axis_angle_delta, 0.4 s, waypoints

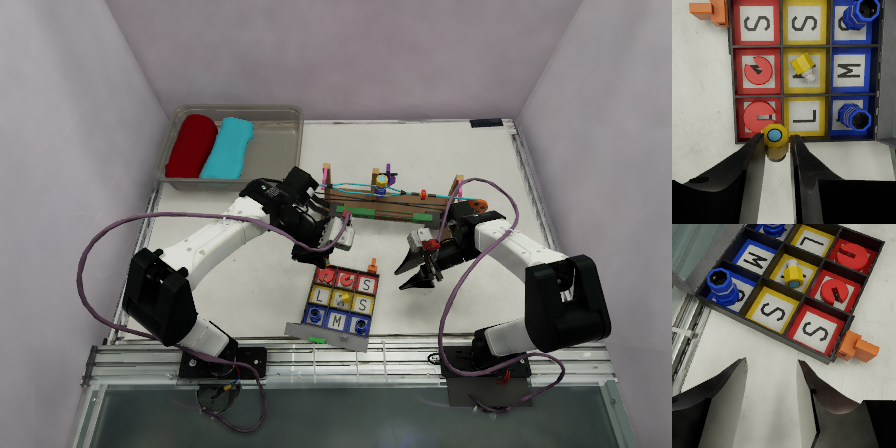R 169 -116 109, -22 91 -35, 97 23 -3, 34. L 199 63 149, -20 -63 -75, -97 23 6, 17. Camera -172 23 944, 51 2 -86, 0 -100 -2

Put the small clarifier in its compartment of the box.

right position: 4.3 -9.4 3.6; rotation: -0.23 0.08 -0.97 28.3; gripper: 3.4
left position: -2.9 -7.0 -3.0; rotation: 0.94 -0.31 0.12 22.8; gripper: 0.0
